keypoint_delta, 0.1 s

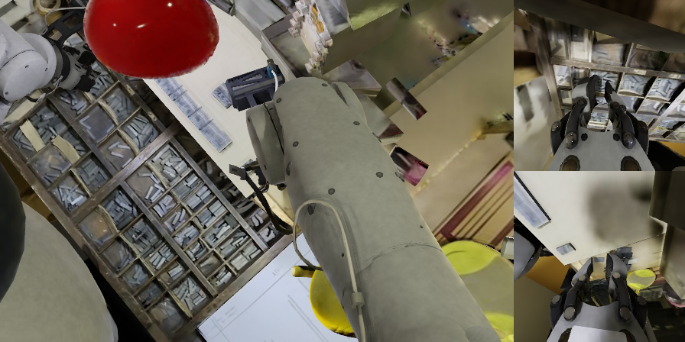R 46 821 151, -1 100 3, 94 0 34, 23. L -289 1044 369, 23 94 25, 74 0 -67, 10. Camera 952, 0 98 18, 100 0 0

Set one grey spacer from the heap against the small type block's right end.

R500500500504501502496501499 L500502500497501504503501497
